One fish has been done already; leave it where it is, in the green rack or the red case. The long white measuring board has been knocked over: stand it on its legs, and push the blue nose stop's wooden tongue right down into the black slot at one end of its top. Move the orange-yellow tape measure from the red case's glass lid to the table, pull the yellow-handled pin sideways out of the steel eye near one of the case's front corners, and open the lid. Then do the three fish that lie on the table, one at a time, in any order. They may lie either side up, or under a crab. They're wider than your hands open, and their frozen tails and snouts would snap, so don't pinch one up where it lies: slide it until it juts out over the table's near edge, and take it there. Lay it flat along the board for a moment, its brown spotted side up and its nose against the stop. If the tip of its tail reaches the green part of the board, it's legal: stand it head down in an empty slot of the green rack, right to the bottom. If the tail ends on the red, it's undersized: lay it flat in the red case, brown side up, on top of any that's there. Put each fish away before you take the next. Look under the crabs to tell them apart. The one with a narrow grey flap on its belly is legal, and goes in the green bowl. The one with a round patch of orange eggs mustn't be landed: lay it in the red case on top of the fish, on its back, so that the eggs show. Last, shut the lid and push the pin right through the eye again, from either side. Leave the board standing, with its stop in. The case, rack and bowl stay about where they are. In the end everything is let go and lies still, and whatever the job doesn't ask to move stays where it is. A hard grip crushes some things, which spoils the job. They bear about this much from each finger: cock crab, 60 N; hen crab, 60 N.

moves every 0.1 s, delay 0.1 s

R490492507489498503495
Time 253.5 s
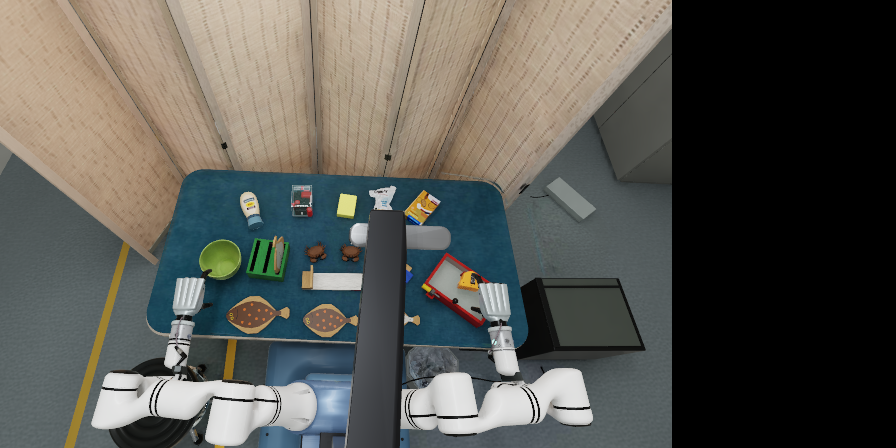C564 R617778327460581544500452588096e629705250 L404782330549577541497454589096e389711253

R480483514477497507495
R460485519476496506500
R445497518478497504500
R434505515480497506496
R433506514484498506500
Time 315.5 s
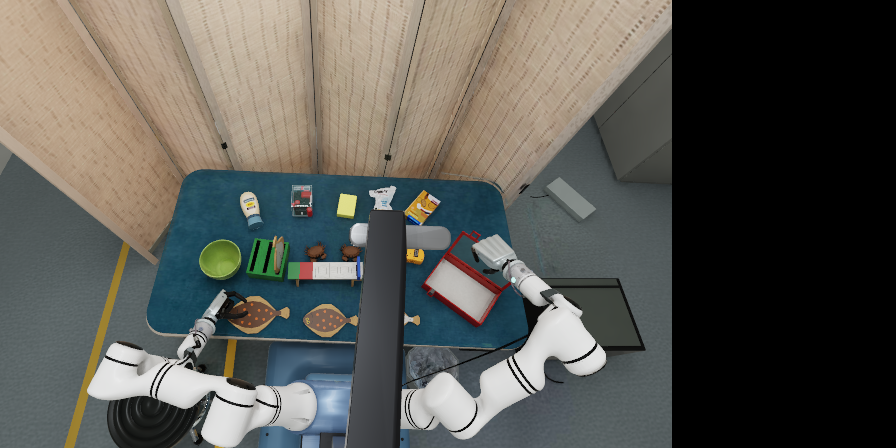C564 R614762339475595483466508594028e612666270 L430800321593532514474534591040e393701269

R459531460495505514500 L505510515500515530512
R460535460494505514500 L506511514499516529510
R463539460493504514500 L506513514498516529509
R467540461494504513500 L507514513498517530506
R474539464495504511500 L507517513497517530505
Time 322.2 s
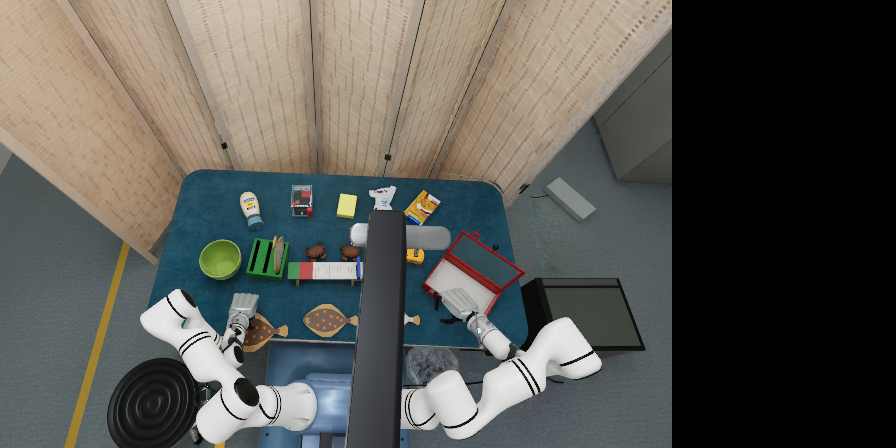C564 R590790312446581476473510596028e622684269 L436810310547585477490531595053e409705293

L505492480496475475494
L505493480497474475495
L505495480497473476495
L504496480497473477500
L504497480497473477495
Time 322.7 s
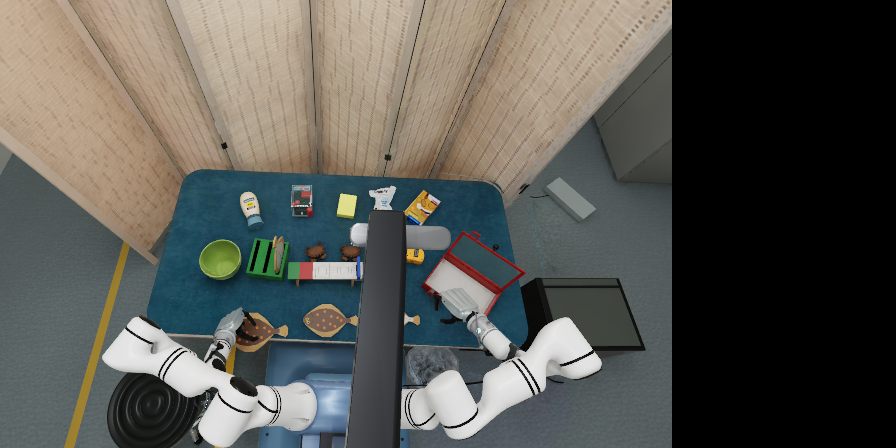C564 R590790312446581476473510596028e622684269 L439807300585553507464549579047e395702275

L503498480497472477500
L502499480497471478495
L502500480497471479500
L503502480497472478495
L503502481497472478500
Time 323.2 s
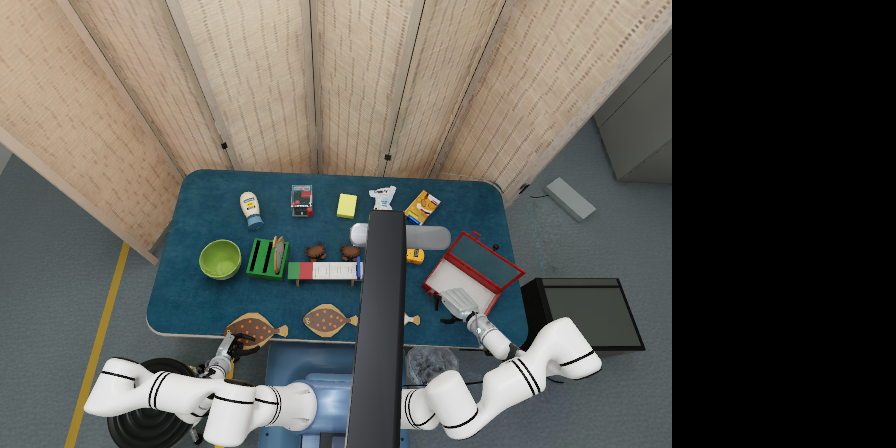C564 R590790312446581476473510596028e622684269 L440806289583517553453572551036e390707254

L502503480497472479500
L503504481497471479500
L502506481496471479500
L502507482496471479500
L500511484495472479500
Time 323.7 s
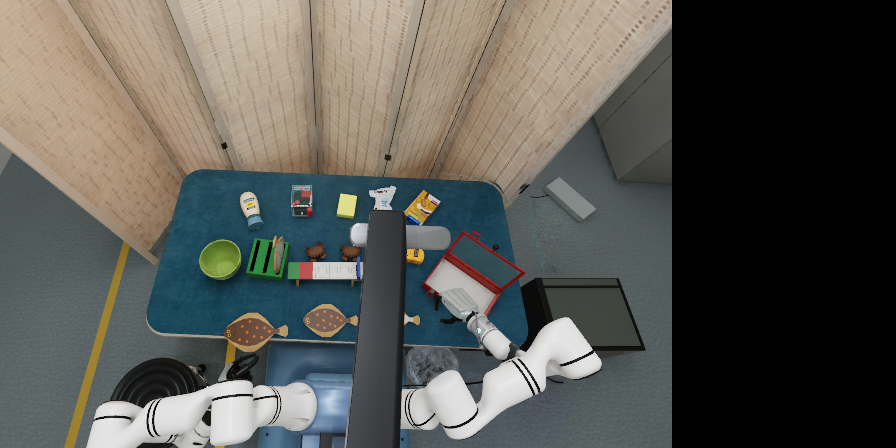C564 R590790312446581476473510596028e622684269 L441808280550497587465591523035e390712237

L499514487495473478500
L495523500495474479500
L492530510494475479500
L491527519496483486500
L493522522498492494500
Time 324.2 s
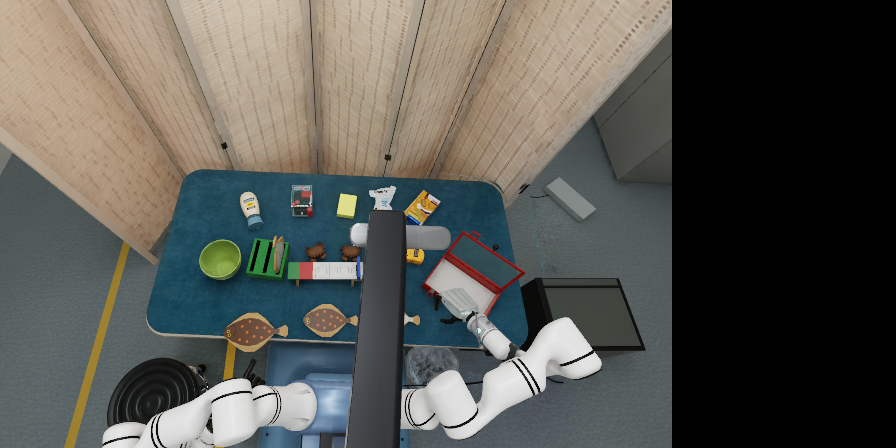C564 R590790312446581476473510596028e622684269 L438818279500499600497600501035e394719228

L495511515500496498500
L499503506
hold
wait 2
L499500509
L498500515500501500500
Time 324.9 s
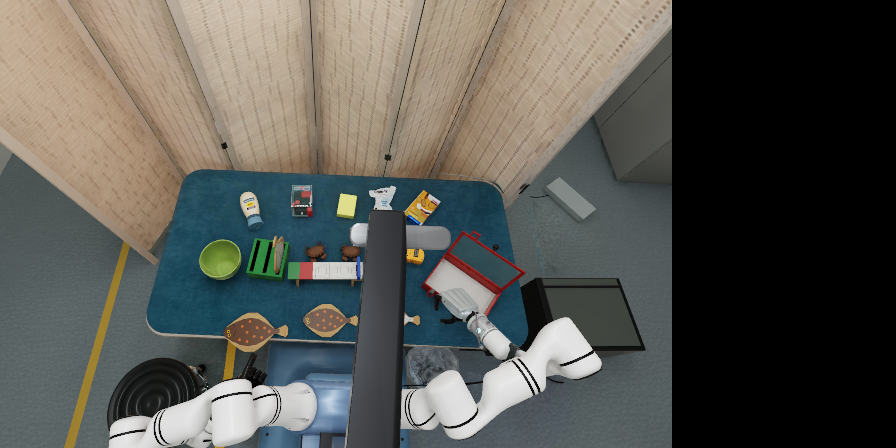C564 R590790312446581476473510596028e622684269 L437823284495500600500600500035e394723231

L499499517
L499499510
L499499508
L499500508500501500500
L500499510
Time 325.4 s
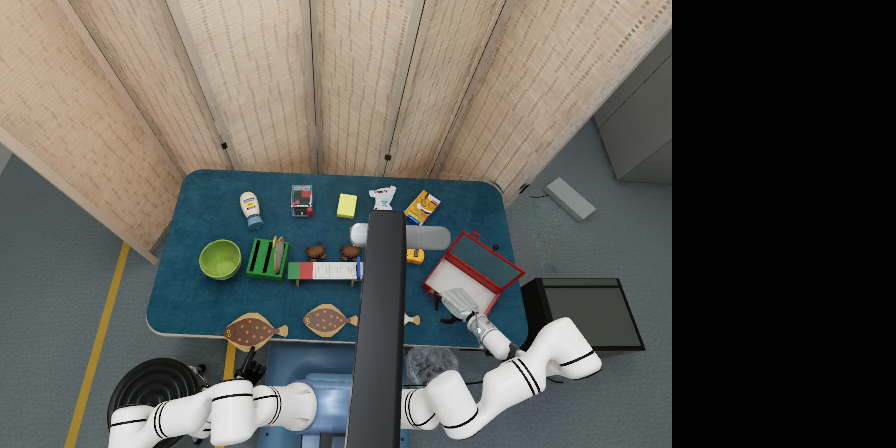C564 R590790312446581476473510596028e622684269 L436823290496500600500600500035e393723237

L499500509
L499499508
L499499508
L499499506
L499499504500501500468
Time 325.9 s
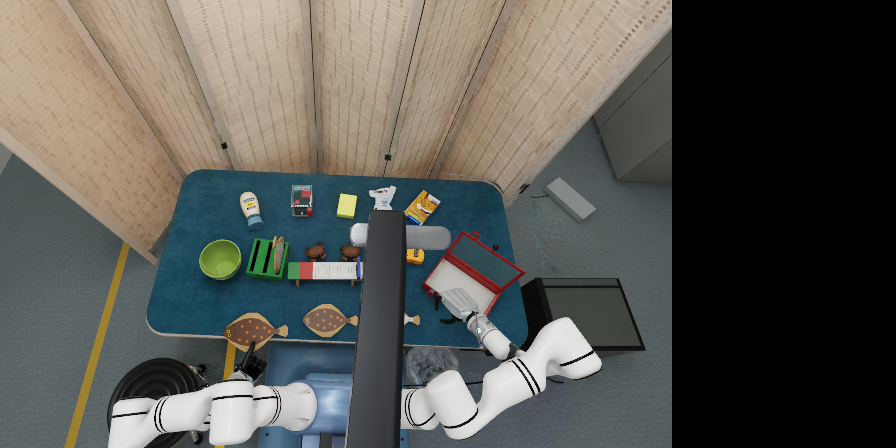C564 R590790312446581476473510596028e622684269 L436823294496500600500600500034e392723240

L499499502500501500468
hold
hold
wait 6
R476499502491503506500 L501487500500501501499
R453498504481506512500 L502474501500502501499
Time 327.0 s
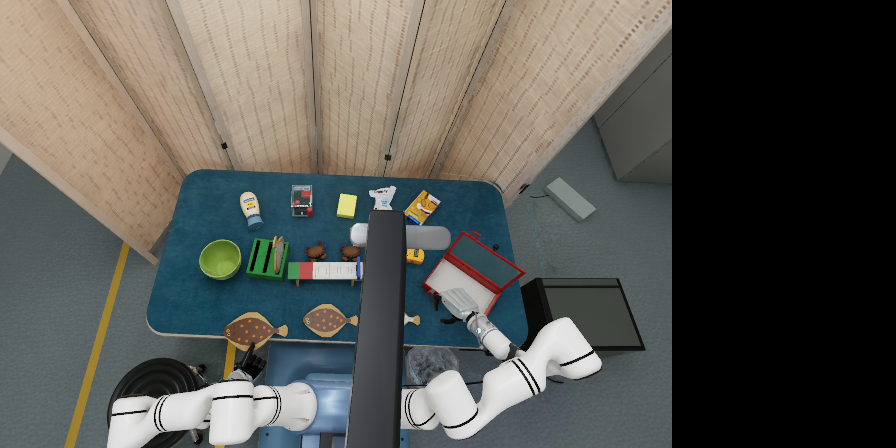C564 R589790312444579475475512596028e621683271 L436822294498500600500600500005e392721242

R438496505476507514500 L509470506500515504499
R437497504474508514500 L516472511500529508499
R435497503474509513500 L518473516501534509499
R435498503475509511500 L520474516501536508499
R434498502475509511500 L522474516501537507499
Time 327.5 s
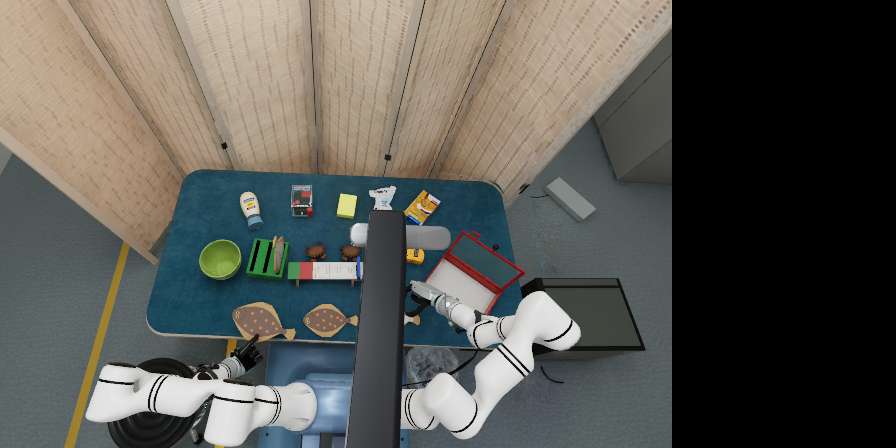C564 R555787317419542460485550585028e609678285 L444806300544501590488599505005e390702259

R435499502474510510500 L523474517502537506499
R436499502475510507500 L524474519504537506499
R435498502475510506500 L523474520505537507499
R434498501476510506500 L525474521505537506499
R435499500476511505500 L527474521505538506499
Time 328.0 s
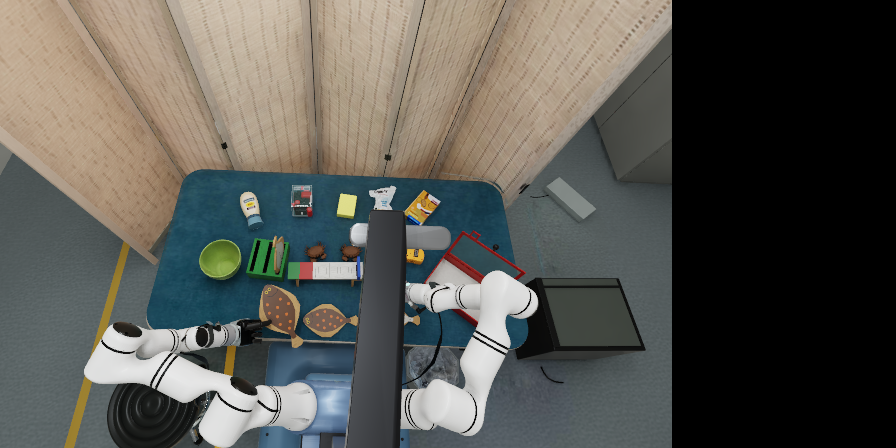C564 R522786321406511469490581558028e593681298 L456793309591504542486597522005e397686275

R441500498480509503500 L528476520506535506499
R446500496483507502500 L530479520506533505499
R463500496488504501500 L521488511503522503499
R477501496493502500500 L513495505501511501499
R491501498497501500500 L504501498499504500499
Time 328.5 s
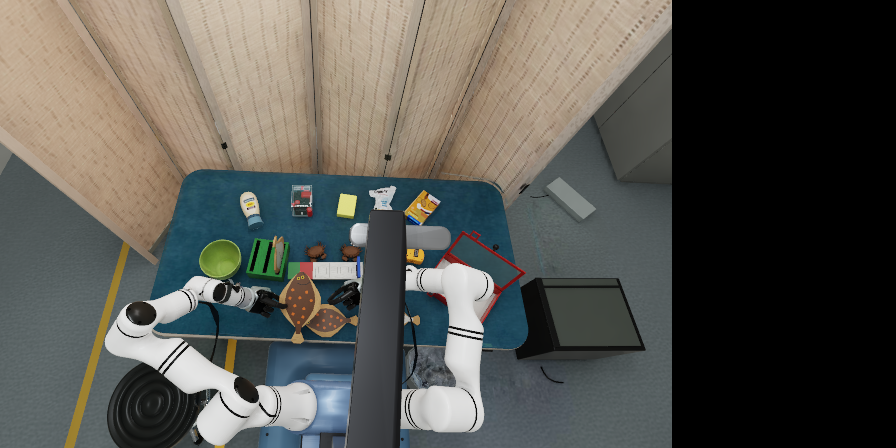C564 R500785321402500480492593537029e578686305 L467784317600510498492593535005e403684283

R497501498 L503500500
hold
hold
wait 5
R494500498
R488500496500501500500
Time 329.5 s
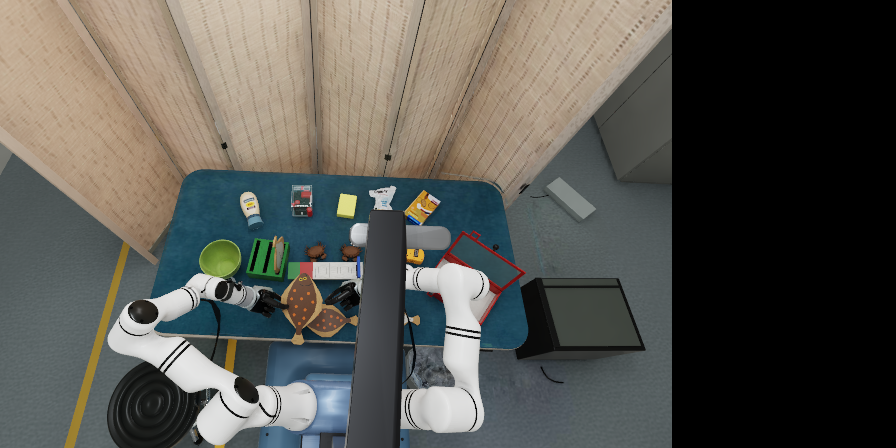C564 R498786321402499480492593535029e576686306 L468784317599509496493593535005e403684284

R487500496
R491501496
R493501498
R493500498
R493500499
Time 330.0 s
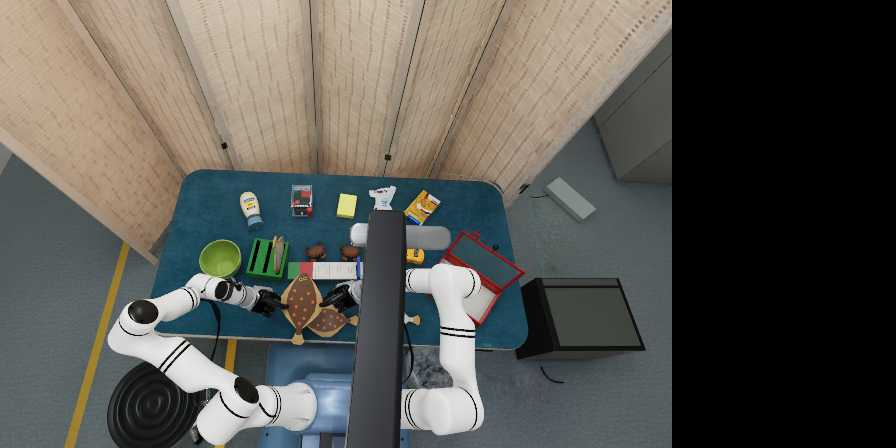C564 R493786319402499481492593535029e571686306 L468784317599509496493593535005e403684284

R493500499
R493500499
R495500500
R497500501500501500468
R499500502500501500468
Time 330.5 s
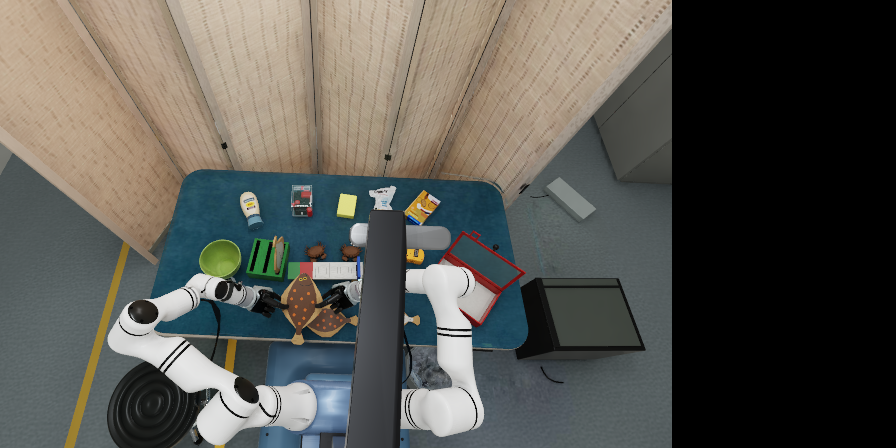C564 R490786318402499481493593535009e568686306 L468784317599509496493593535005e403684284

R500500501500500500495
hold
hold
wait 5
L500500499500500500529
L500500499500500500529
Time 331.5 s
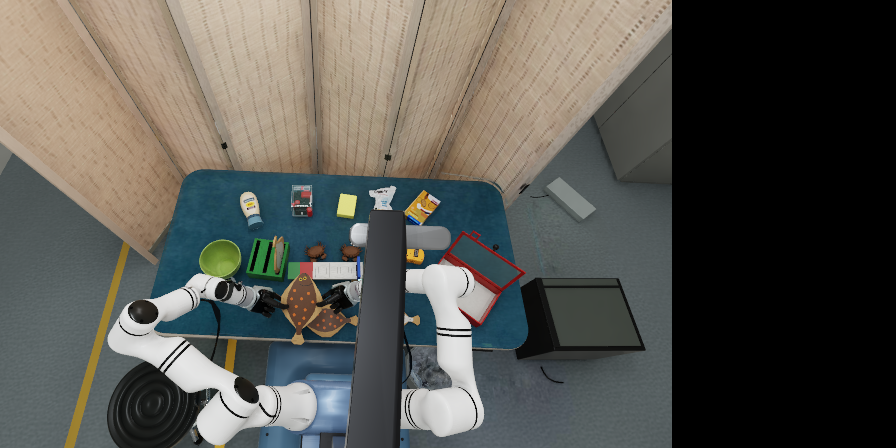C564 R490786319402499481493593535005e568686307 L468784317599509496493593535010e403684284

L499500500500500500515
L498500501501500501505
L499500502
hold
hold
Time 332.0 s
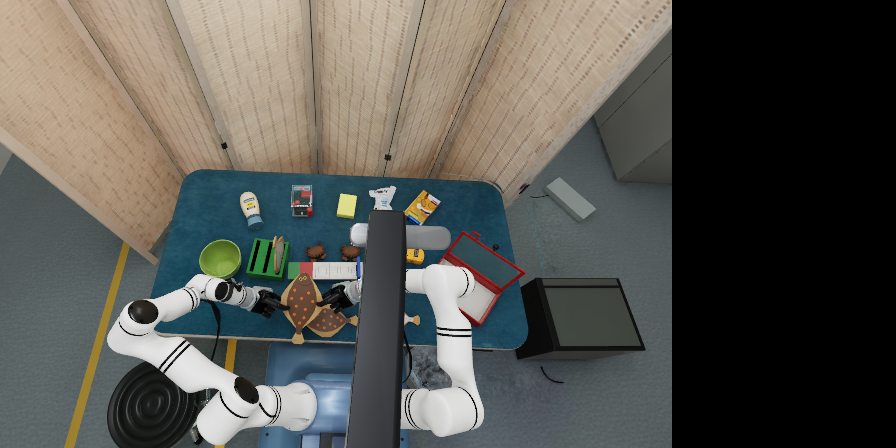C564 R490786319402499481493593535005e568686306 L468785316599510496492593535023e403684282

L486498501
L471497501
R501503508496515500500 L457500500510497504500
R503507516493529500500 L453501497521495507500
R505509518492533500500 L455505492530496510500
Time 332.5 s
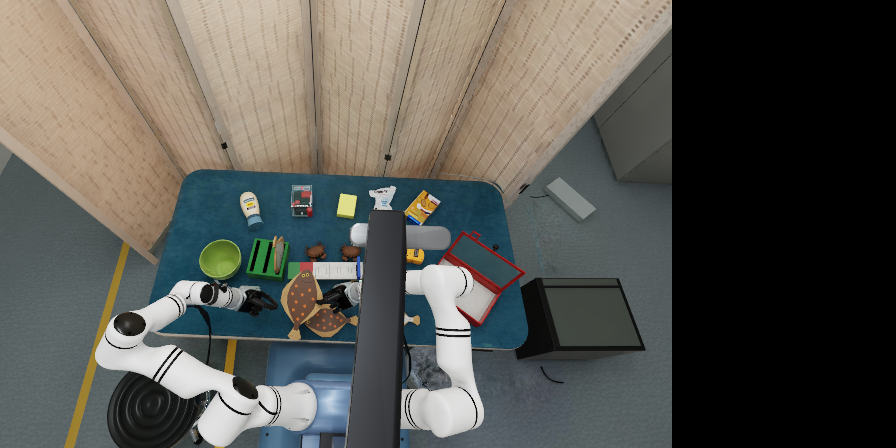C564 R491786322400498497498595531005e566685306 L455784317599513497489589545023e399684275

R504508520492534500500 L459507490535497510500
R504509520492535502500 L460507487537498500500e479525455
R503510519493535503500 L455508487538496490500
R504512519493535503500 L460509483531499488500e478563453
R504512519494535504500 L468507480524501487500e488560469
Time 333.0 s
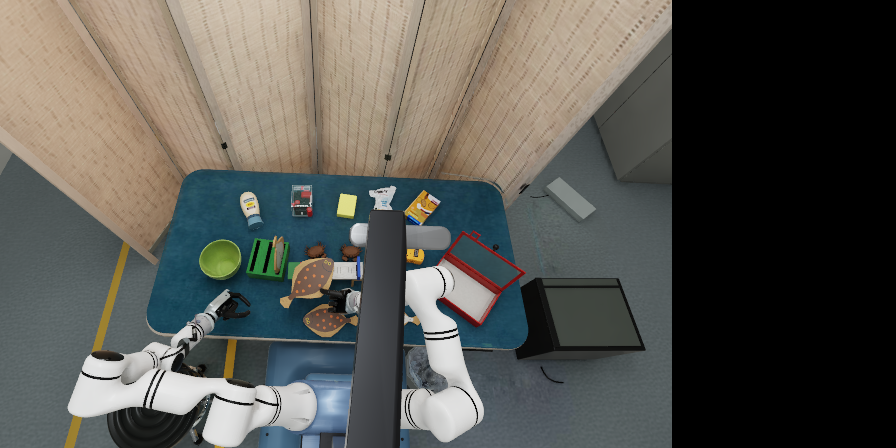C564 R493791333420499560509599513005e554684305 L433788315598510514483551584023e391688258

R506514520495535506500 L486506485511502493500
R505516519495535507500 L499500497504501498500
R506517516496528506500e483521498 L502498500
R505517512498521505500
R503511507500510502500
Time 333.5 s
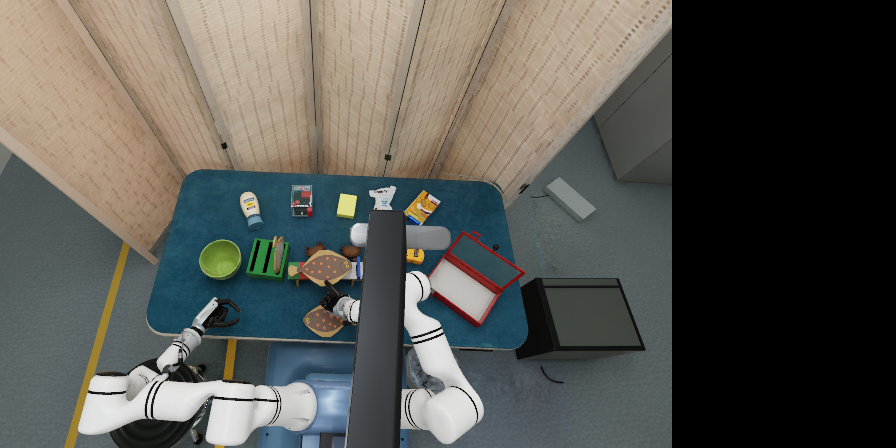C564 R498799342468500595501600500006e545692304 L427790311599499514487540591023e389702251

R500503502
hold
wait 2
R501505501
R502510500
R503512499
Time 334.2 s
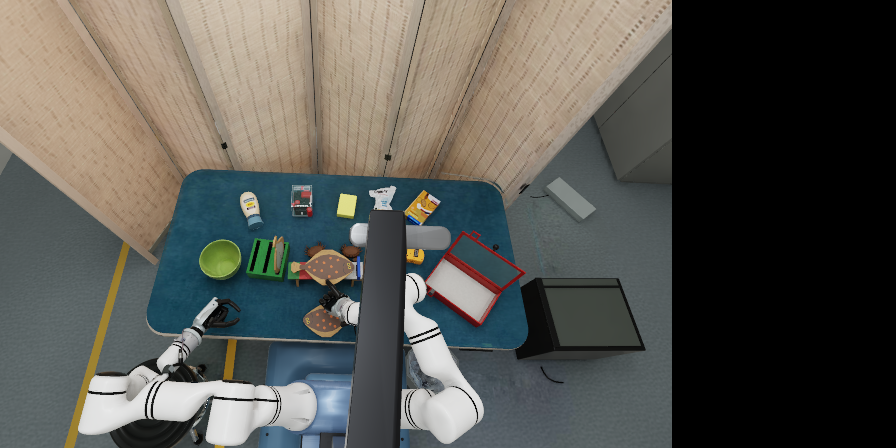C564 R499802343473500596500600500006e544696305 L427789311599499514488539591023e389702251

R502510499
R501508500499499500500
R501506500
R504505500
R506504499
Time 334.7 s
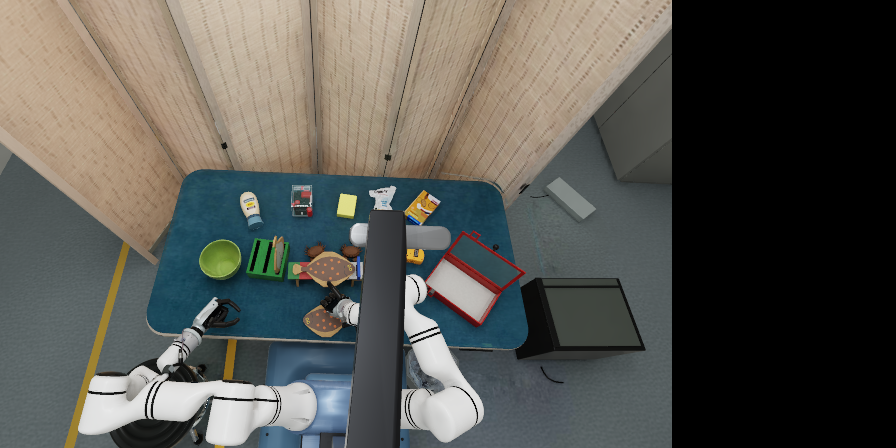C564 R499806343473501596500600499006e545700305 L427789311599499514488539591023e389702251

R506503500
R503501500500500500522
R501500500500500500522
R500500500500500500511
hold
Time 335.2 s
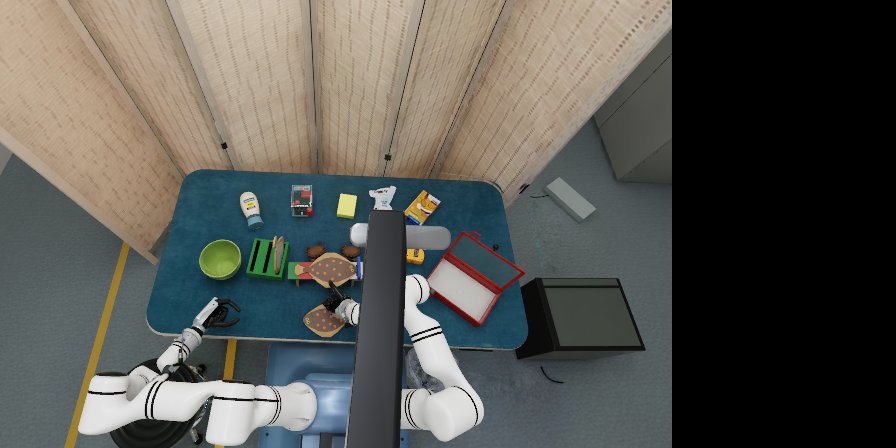C564 R501807343473501596500600499015e547701306 L427789311599499514488539591023e389701251

hold
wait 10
R505500486500500500506 L522508509489495495500
R509500472500500500506 L544515518478490490500
R523498478502498499505 L559512524474488486500
R534494492504496499500 L553510524475486486500
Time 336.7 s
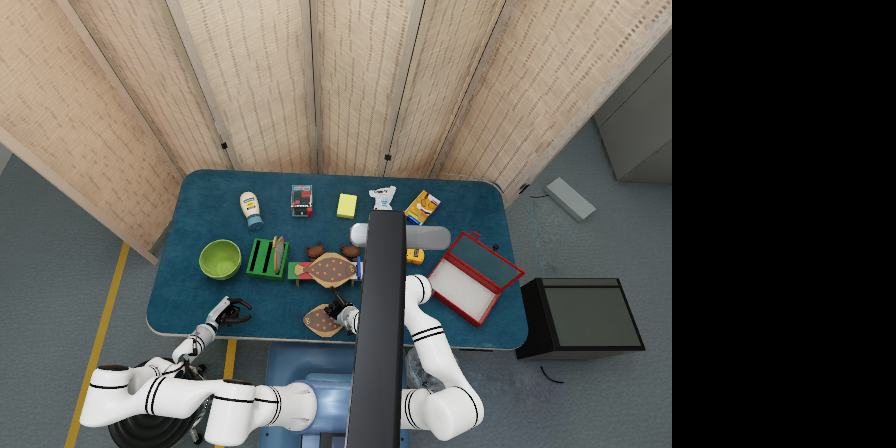C564 R503807336472501596500600499019e550702307 L438794315597495524483558580023e390701257

R526495502503498499500 L537505514483490489500
R534492503504497498500 L541506515481488487500e514498550
R548486502507493497500 L552510520475486485500
R564483501508493495500e565493500 L562510523473486483500
R564481498508493495500e568490493 L560512523474487484500
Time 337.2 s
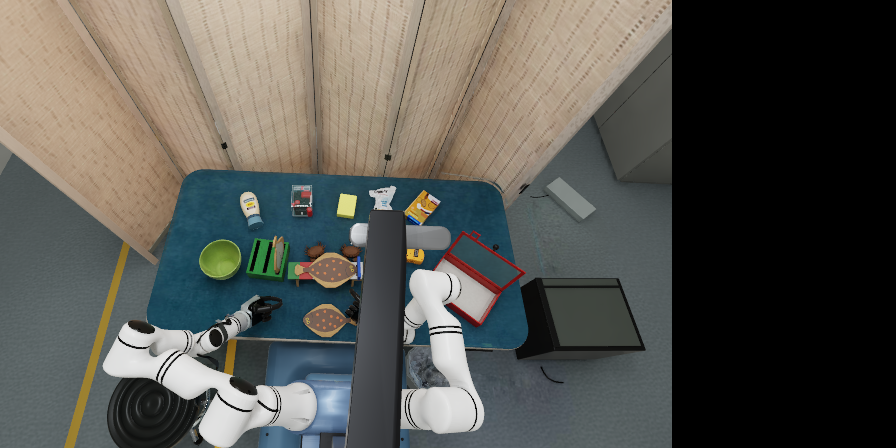C564 R522802334461494592503600508019e569701308 L463799325586489550485588545023e398701279

R565479494508495495500 L559514524475489486500
R564478490509494495500 L559514525476489488500
R563478487510494495500 L548512520481492492500
R563478485511495495500 L537511514486495495500
R562479481514496497500e562497454 L518507507493497498500
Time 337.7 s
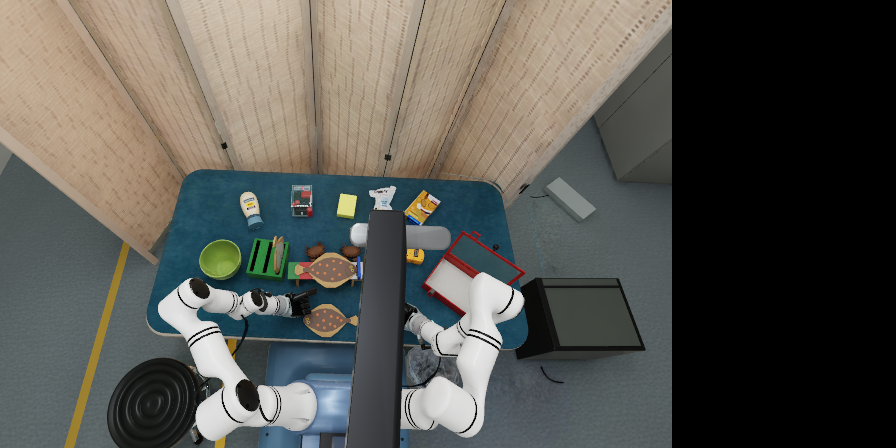C564 R552791328448483584509596525019e600697298 L490806336571498570499600503023e420703302

R562481478517496498500e558504447 L507501501
R565488476521497499500
R563493474524497499500
R553510476520497500500
R544522481516497501500
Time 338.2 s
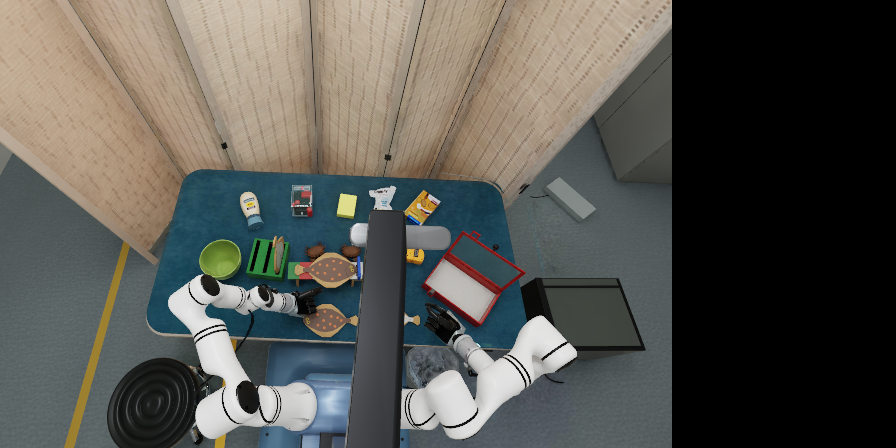C564 R582785316442458569508582557019e623703274 L493807337570500571500600500023e425704304

R522516490509498500500
R505505497503499499500
R498498501
hold
hold
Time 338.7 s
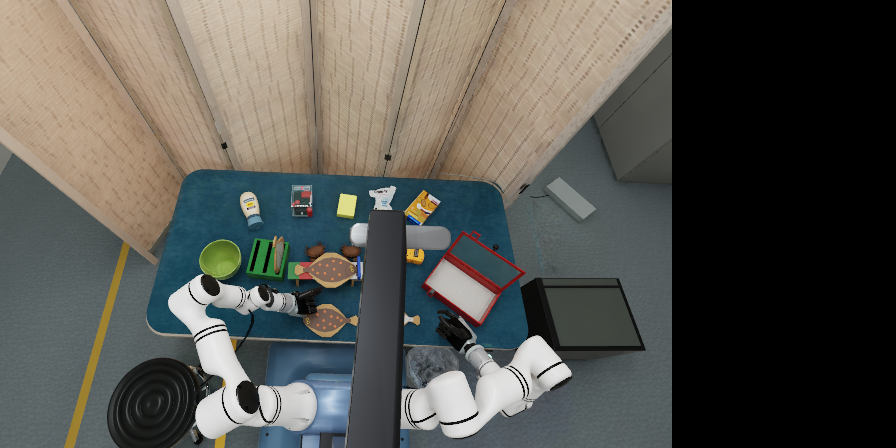C564 R590790312440451563507576565019e625715266 L493807337570500571500600500023e425704305

L505500505
L509500509
L510500510
L505501505
L504501504
L505501505
